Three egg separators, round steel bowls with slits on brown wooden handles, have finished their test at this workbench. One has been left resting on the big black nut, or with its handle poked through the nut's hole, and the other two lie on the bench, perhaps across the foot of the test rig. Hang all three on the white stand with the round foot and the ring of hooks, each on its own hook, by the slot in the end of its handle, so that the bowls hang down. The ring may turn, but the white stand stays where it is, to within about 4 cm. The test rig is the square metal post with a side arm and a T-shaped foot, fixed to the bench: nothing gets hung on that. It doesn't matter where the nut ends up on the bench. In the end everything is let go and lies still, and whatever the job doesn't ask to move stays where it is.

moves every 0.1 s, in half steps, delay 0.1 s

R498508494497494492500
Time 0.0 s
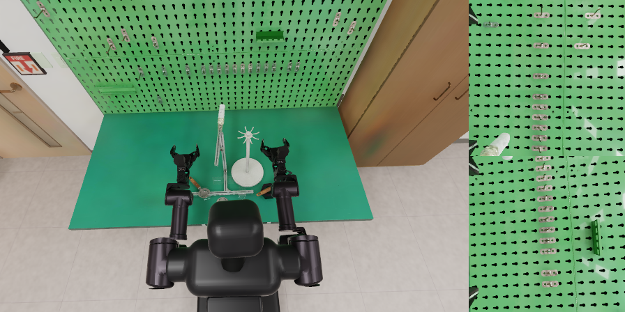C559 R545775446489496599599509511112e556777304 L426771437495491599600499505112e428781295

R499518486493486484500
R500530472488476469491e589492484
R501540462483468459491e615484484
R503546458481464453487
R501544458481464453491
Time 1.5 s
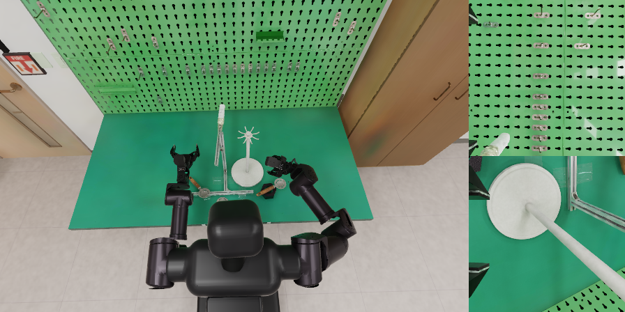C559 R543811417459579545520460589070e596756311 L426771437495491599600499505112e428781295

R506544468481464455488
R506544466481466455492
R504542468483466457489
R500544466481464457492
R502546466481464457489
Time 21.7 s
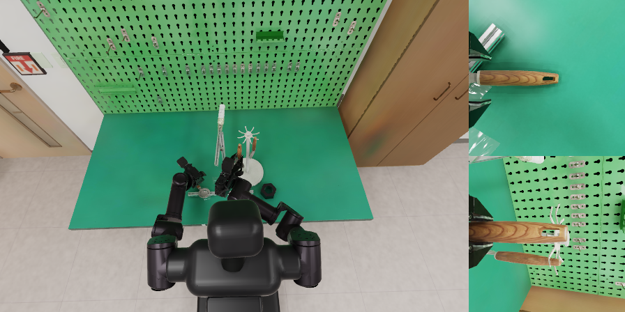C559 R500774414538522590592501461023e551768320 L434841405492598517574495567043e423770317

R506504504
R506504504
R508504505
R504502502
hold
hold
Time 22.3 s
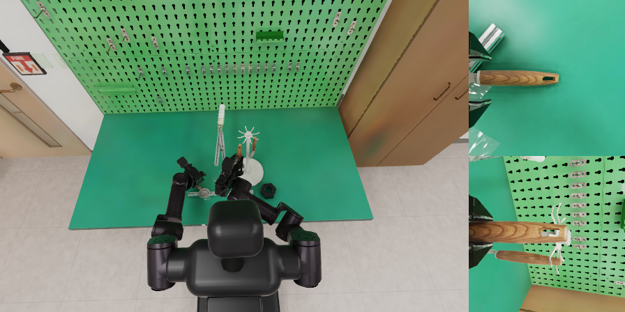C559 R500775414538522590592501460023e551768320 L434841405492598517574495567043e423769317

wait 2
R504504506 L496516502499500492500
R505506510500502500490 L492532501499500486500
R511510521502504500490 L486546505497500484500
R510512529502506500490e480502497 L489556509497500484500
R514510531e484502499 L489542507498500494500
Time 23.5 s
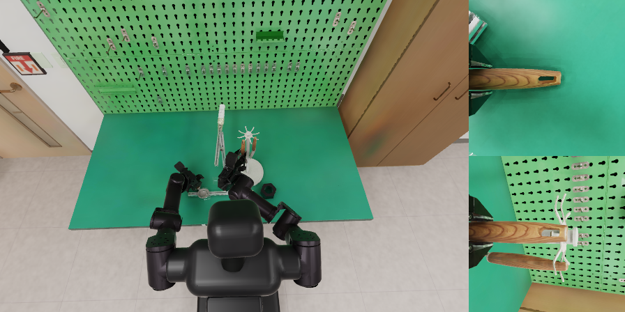C559 R505779424539522589592501460023e550768320 L432854406504599515573487568023e421763324

R526498496500462500490 L504496504500500498478e490494503
R521498489500456500490 L494498504500502504478
R523496489502454500490 L502496504
R525498492500454498490 L506498500
R524496494502454498490 L504500500
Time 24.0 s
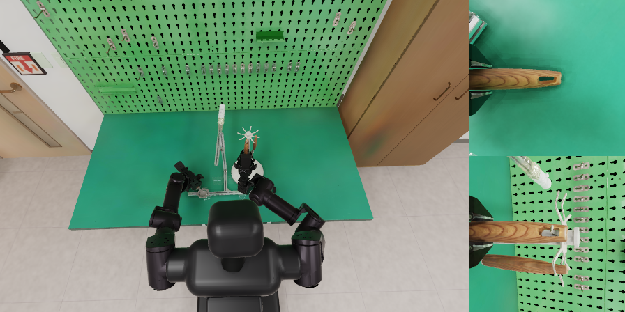C559 R510780424498522597600502501023e576765316 L432854407504599515573486567023e421762325

R526494498502454498490
R526494500502454500490
R526492502504456500490
R526492506504456498490
R529498512502456498490
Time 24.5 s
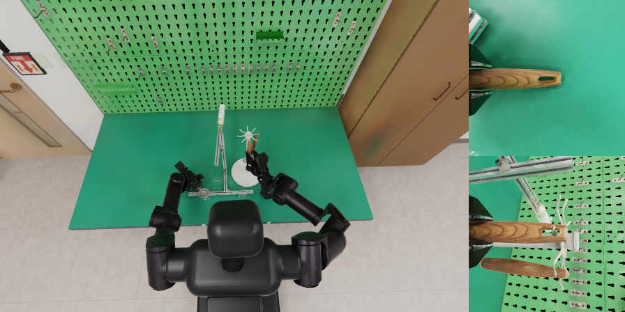C559 R513779423455520587589502545023e594756313 L432854406504599515573487567023e420762325

R533498518502458498490
R531496520502458498490
R527496520502458500490e499486518 Le488498499
R525496522502458500490e486492527 Le488498499
R520496523502460502490 L494502498
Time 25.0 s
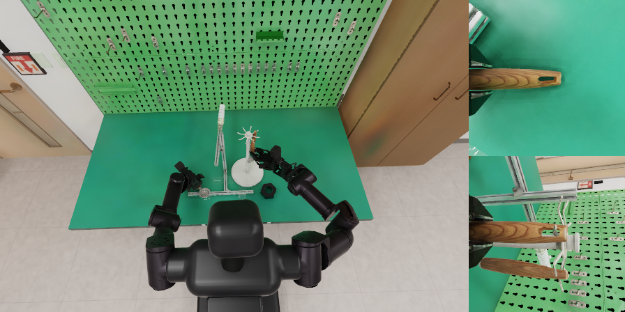C559 R517780425425520563565502576023e598750316 L433854407505599515572486568023e420762325

R516492527504458500490
R512494527502458500490 L506500498
R508492529502460502490 L504502498
R502494524502476502490
R497498520502494502490
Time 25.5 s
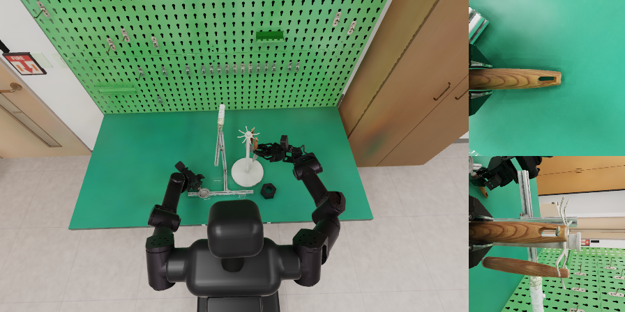C559 R520780430406518529530502595023e586748329 L432854406504599515573487567023e419762325

R498500506
hold
hold
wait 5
R500498500500500500519 L500484498
R500498500500500500519 L500470498
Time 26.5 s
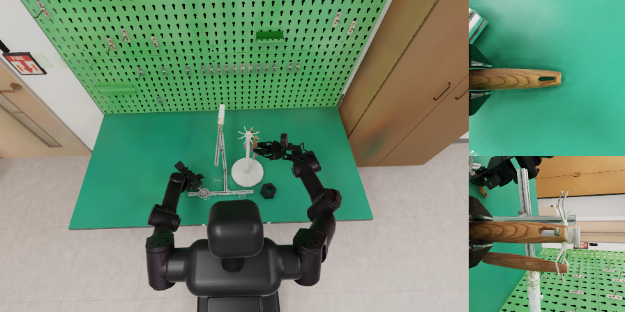C559 R520780431406517529529501596023e583747332 L432853407504599515573487568023e418762324

R502498500500500500516 L505442492506504500490
R502500500500500500505 L511420487510508501490
R512498495 L527404482524518502490
R525496492 L542398475534526502490
R549490483 L550396467538530505490
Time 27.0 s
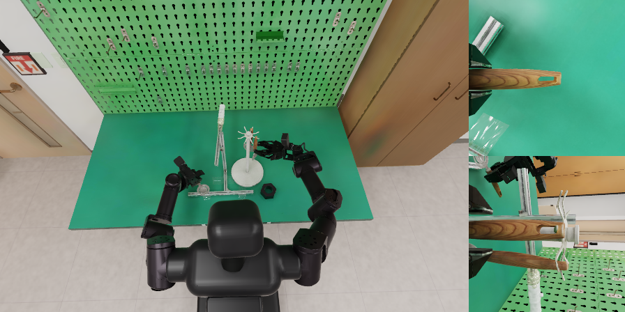C559 R523780430406518529530501595040e585747330 L437830405505595530580478556023e410769311

R568486476 L550396465540532505490
R582486475 L552392467542532505490
R580486473 L550392467542532507490
R560488478 L552392467540532505490
R541492483 L550390469540532505490
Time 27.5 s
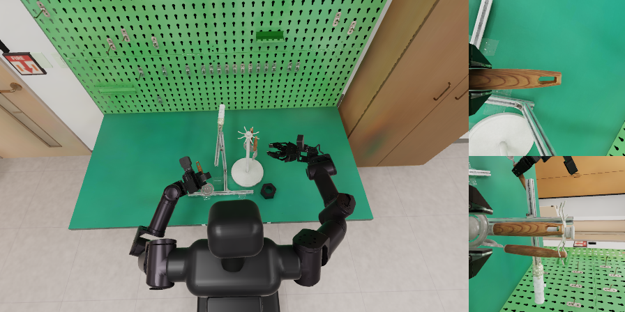C559 R540777425406517529530501595040e594745326 L450804399514580558592467524023e402772297

R515496489 L554396476542530507490
R502498494 L559404480542530507490
R494498496 L575424489540532505490
R494498498 L582438499540532505490
R494498498 L599458513538532505490
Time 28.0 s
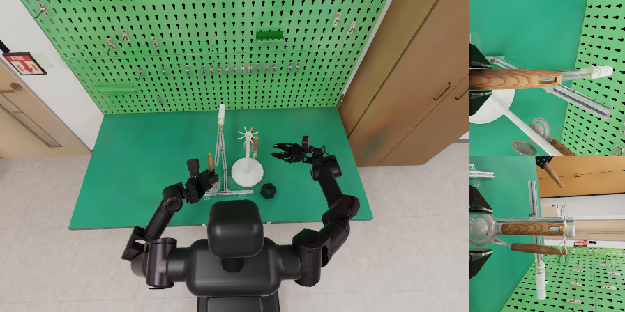C559 R544776424406518529530501595040e596744324 L468778396532551580594472480023e398770293

R496498498 L607470525540532505490
R496498498 L620484532540532505490
L624492536538530505490
L602498527528526502490
L573498521520518501490
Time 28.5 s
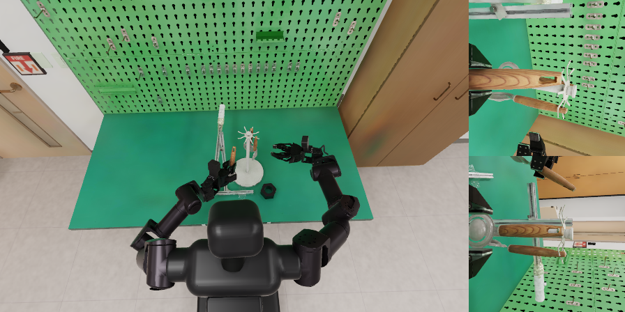C559 R544776424406517529529501596040e596744324 L496773404553524581585488449023e404771300

L535498514510508503490
L514500503
Le506506496
hold
hold
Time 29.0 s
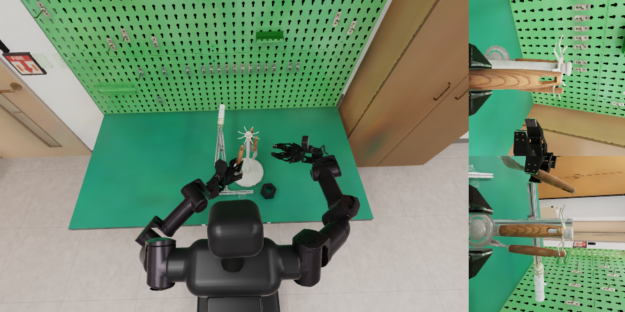C559 R544776424406517529529501596040e596744324 L500773406555521580583492445023e407772303

hold
hold
L504500504504500496490
L505502512510500495490
L509512523519500491490
L512516531523500487490
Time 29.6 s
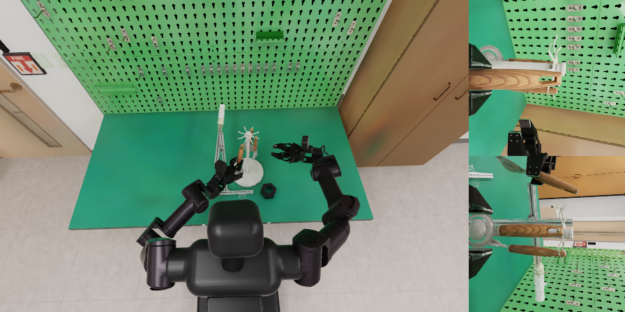C559 R544776424406517529529501596040e596744324 L501771409556511582583493444023e410773302

L514526533523500487490
L514524535525500490490
L514522533519500491490
L514516533513500493490
L512506533510500497490
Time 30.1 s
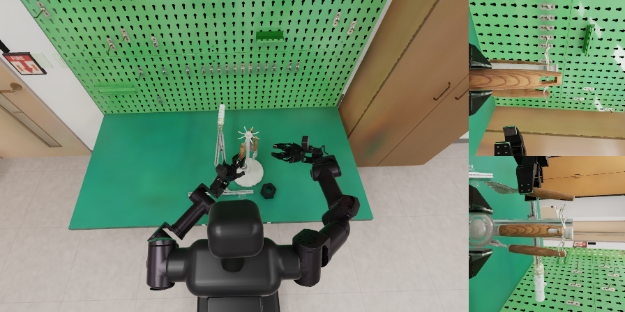C559 R544776424406517529529501596040e596744324 L504775417556490582582495443023e419776303

L512506531508500499490
L512502529508500497490
L514504529508500497490
L512506527510500497490e527484540
L508506525512500497490e529480542
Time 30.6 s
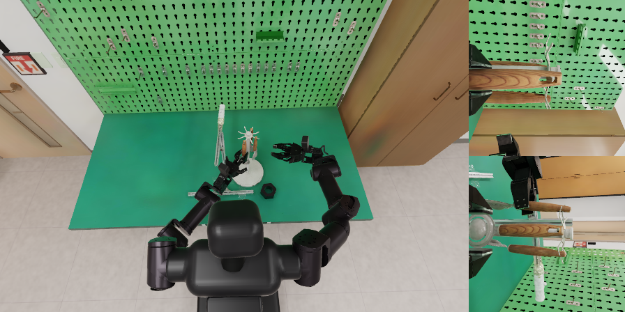C559 R544776424406517529529501596040e596744324 L507777423556481581582497443023e428775309

L507508518510500499490
L507506511508500499490
L504504504
L502500504
hold
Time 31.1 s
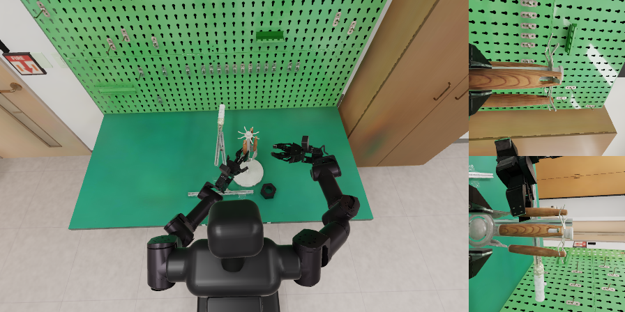C559 R544776424406517529529501596040e596744324 L508778426555475579582499443023e434773314

hold
L500500502500500500519
L500500502500500500519
L498500500500500500516
L498498498500500500506e485494509
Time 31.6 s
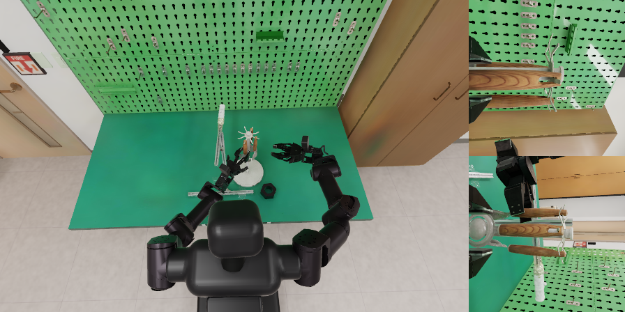C559 R544776424406517529529501596040e596744324 L508778426555475579582499443039e433773314

L491504489e474496504
L487508477
L475514452
L463520427
L464522409
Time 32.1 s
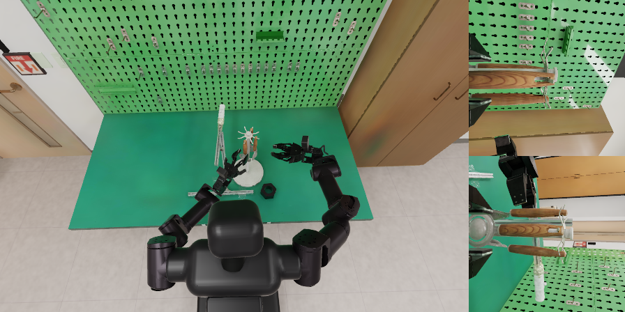C559 R544776424406517529529501596040e596744324 L502778418555474579582499443041e425774310

L468514404
L479510422
L484512443
L492508469
L497508488
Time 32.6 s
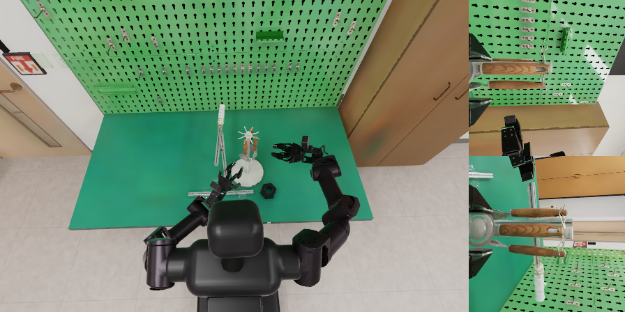C559 R544776424406517529529501596040e596744324 L497780402555474579582499443041e413776299

L500506498
L498506498
L500506498
L500504498
hold
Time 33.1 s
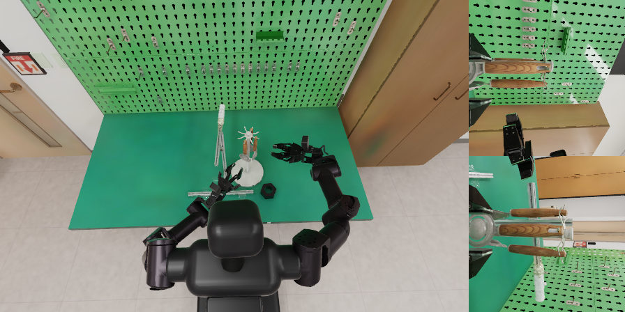C559 R544776424406517529529501596040e596744324 L497780402555474579582499443041e412776298

hold
hold
hold
hold
hold
